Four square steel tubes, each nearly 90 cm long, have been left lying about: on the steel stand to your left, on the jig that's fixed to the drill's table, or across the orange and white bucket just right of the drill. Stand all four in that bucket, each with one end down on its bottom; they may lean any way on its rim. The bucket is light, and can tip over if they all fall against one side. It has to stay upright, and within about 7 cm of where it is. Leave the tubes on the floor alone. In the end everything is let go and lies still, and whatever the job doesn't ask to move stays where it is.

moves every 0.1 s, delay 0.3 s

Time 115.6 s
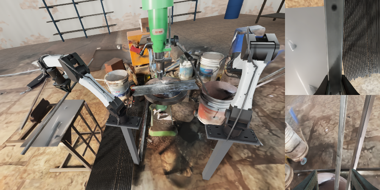C538 R670618437586541528514535407038 L351613430499599516599504484013

R468473501498490496500 L538473528509500497490
R468474500497490496500 L539473528509500496490
R468474499497490496500 L537474528510500497490
R479483499497493497500 L527483521507500497490
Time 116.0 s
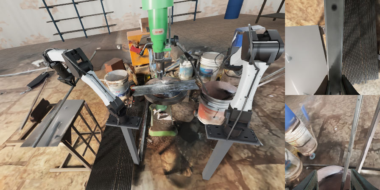C538 R659607439584538538525535410038 L361606437501597523599503483013

R479484498498493497500 L527483521507500497490
R476484497497492496500 L530483522508500496490
R480488498497493497500 L525487518506500497490
R479483498498492496500 L528482521508501497490
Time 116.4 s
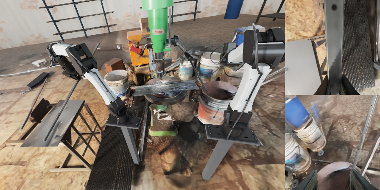C538 R649598439581535547534535413038 L370598443503595530598503482013

R476483496497491496500 L531480522509501497490
R480488497497493497500 L526485518507501497490
R478484498498492496500 L530482520508501496490
R475484497498491496500 L532481521509501496490
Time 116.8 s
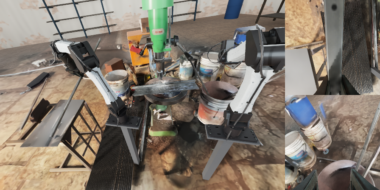C538 R641592439578533553542535416038 L376594447504594535598503481013

R479489497497493496500 L527486517507500496490
R478485496498492496500 L531483519508501496490
R475485495497491496500 L533482520508501496490
R481489496498493496500 L528486517507501496490
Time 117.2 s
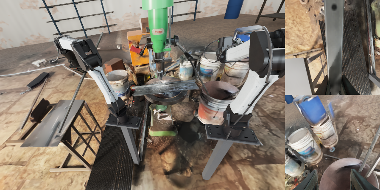C538 R633585438574530560550535421038 L384589451505591540598503480013

R479485496499492496500 L531483518508502496490
R475487495498491495500 L534482519509502495490
R469482494498489495500 L540480520509502495490
R470481493499489494500 L544477521510502494490
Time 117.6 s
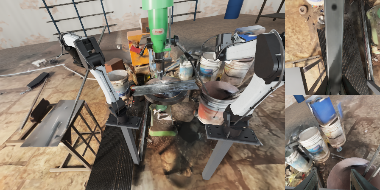C538 R625578437569527567558535426038 L391584455506589546598504478013

R473483494499490494500 L545475520511502494490
R475486494498491494500 L543477519510502493490
R477489494497491495500 L544478517510502493490
R478488494498492495500 L544479516509502493490
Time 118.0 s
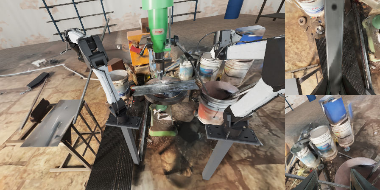C538 R615570435562523575567534434038 L401578460508585553597505476013

R479486495499492495500 L544479515509503492490
R478485494500492495500 L545478513509503492490
R478484494500492495500 L545478512509503492490
R478483494500492495500 L545479511508503492490
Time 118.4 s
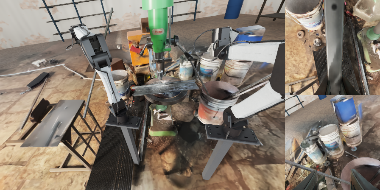C538 R607566432555521581574532441038 L413571465512579561596506474013

R479482494500492494500 L545479509508503491490
R478480493501492494500 L545479507508503491490
R479478493502492495500 L544480505508502491490
R479477492502492495505 L545479501507502491490
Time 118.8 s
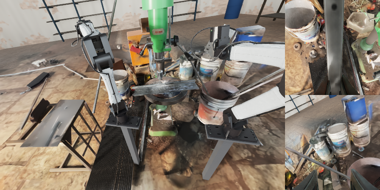C538 R598562430547519586581530449038 L426564468516572568596506471013

R479476492503492495505 L545480498506502490490
R479476493503492495500 L543481497505502490490
R479476492503492495500 L541482493504501490490
R478477491502492495500 L541484489503501490490
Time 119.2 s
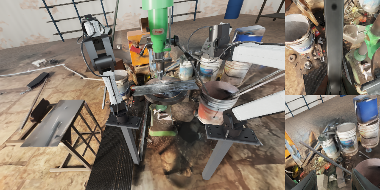C538 R590558426538517591587528459042 L439557468522564573595504468013

R478477491502493495500 L538485487503500490490
R479477491503493495500 L535485485503499490490
R480477490503493495500 L534486482502498489490
R481479490503493494500 L532487482501498489490
